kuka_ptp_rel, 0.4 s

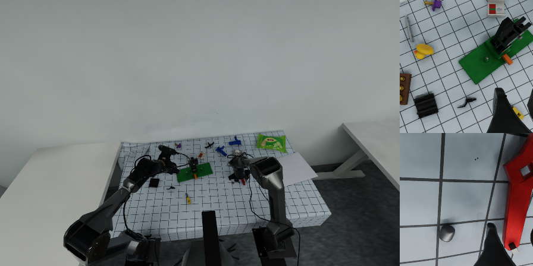R joints 21 122 -61 -22 43 31, 315 -249 35, -2 -30 -95, 9 -95 30, 35. L joints -26 75 -57 1 43 -1, 304 148 270, 48 -25 -84, -45 -89 0, 26. Camera -113 7 984, 66 -1 -75, -5 -100 -3

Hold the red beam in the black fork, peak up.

R: PTP_REL {A1 -0.19, A2 0.33, A3 0.43, A4 -0.31, A5 -0.85, A6 -0.10}
R: GRIP(20.9)
L: GRIP(25.7)
